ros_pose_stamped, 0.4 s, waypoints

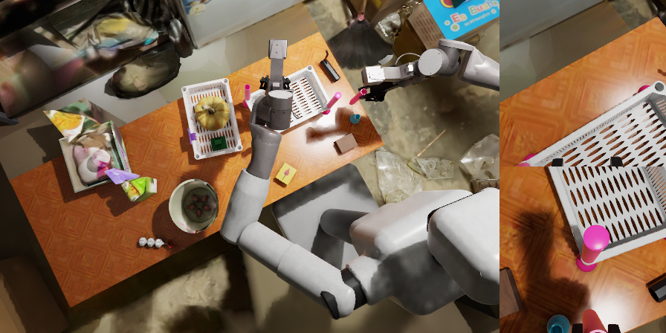R 413 -165 184, 18 44 -88, 93 -37 0, 19. L 570 76 232, 50 -33 -80, -50 -87 5, 38. Camera 280 312 1258, 8 -4 -100, -46 -89 0
right_pose: {position: {x: 0.4125, y: -0.1648, z: 0.1843}, orientation: {x: -0.801, y: -0.546, z: -0.202, w: 0.135}}
right_gripper: {position: 0.0195}
left_pose: {position: {x: 0.5698, y: 0.0756, z: 0.2319}, orientation: {x: 0.919, y: -0.239, z: 0.296, w: 0.102}}
left_gripper: {position: 0.0378}

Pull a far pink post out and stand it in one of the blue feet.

right_pose: {position: {x: 0.3578, y: -0.1917, z: 0.1698}, orientation: {x: -0.742, y: -0.624, z: -0.187, w: 0.156}}
right_gripper: {position: 0.0000}
left_pose: {position: {x: 0.5775, y: 0.1694, z: 0.2139}, orientation: {x: 0.937, y: -0.250, z: 0.235, w: 0.061}}
left_gripper: {position: 0.0380}
